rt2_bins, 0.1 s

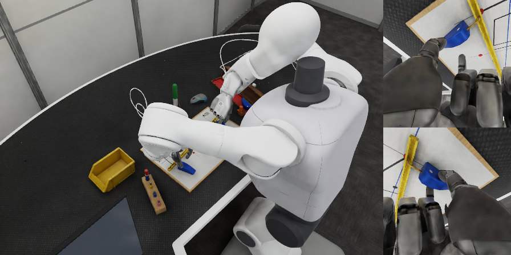R 399 -128 36, 9 -1 -100, -9 -100 0, 24, tips -51 -80 195, -48 -113 195, -28 -79 95, -8 -80 88, 11 -87 81. L 359 177 69, -4 -1 -100, 31 -95 -1, 37, tips -51 76 191, -50 123 192, -26 85 90, -5 87 85, 13 92 75. Camera -201 729 1111, 47 -50 -73, -73 -68 0

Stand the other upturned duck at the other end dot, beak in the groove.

0 128 128 127 128 126 128 226 128 128 128 128 128 128 128 128 128 128 128 128 128 128 128 128 128 128 128 128 128 148 128 128 128 128 128 128 128 128 128 128 128 128 128 128 128
